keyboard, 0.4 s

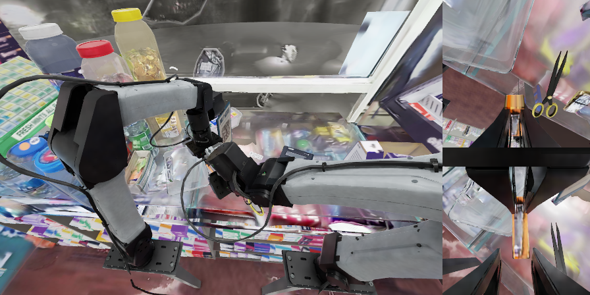R -28 435 290, -41 69 60, 82 -1 57, 35. L -61 437 347, 9 98 -15, 82 2 58, 12. Camera 559, -3 72 69, 100 4 0

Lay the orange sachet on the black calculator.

R> a6 f8 w6 L> x12
